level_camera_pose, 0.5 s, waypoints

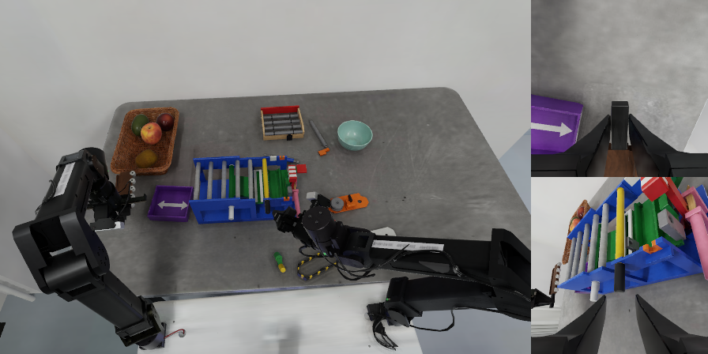R 26 722 373, -60 47 65, 65 76 5, 28. L -415 764 395, -9 100 1, -98 -8 -20, 16. Camera 865, -1 82 57, 100 1 0
R507681343440547565565576505028 L396691349491600501402492480016

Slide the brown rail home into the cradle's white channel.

R507681343440547564565576505028 L393684355477597512404475513000
